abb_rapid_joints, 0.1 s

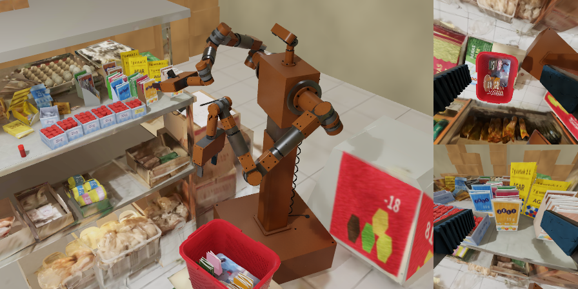R joints 26 118 -20 -42 61 121 105, 565 -144 142, 50 -81 -30, -85 -52 -1, 87. L joints -145 -84 118 -107 -52 139 -4, 496 279 -64, 7 -11 -99, -82 -58 1, 88. Camera 906 1538 957, -28 -78 -56, -94 34 0
T_ROB_R: MoveAbsJ [25.5,117.9,-19.7,-41.7,60.9,120.6,104.8], vmax, fine, tool0;
T_ROB_R: g_MoveTo 87.1;
T_ROB_L: MoveAbsJ [-145.5,-84.5,118.1,-106.5,-51.5,138.9,-4.4], vmax, fine, tool0;
T_ROB_L: g_MoveTo 88.0;

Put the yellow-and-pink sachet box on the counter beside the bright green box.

Stop;
